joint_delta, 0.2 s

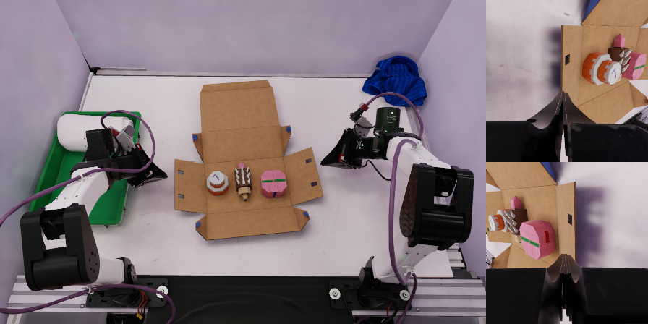R joints -6 96 59 -25 -44 12, 350 -220 87, 41 66 -63, 5 -71 -70, 0. L joints 8 79 42 -18 37 -22, 303 242 86, 56 -51 -65, 10 -74 67, 0. Camera -178 9 943, 52 1 -85, 1 -100 0

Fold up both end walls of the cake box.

R490506457549463494500 L513482434557546481500
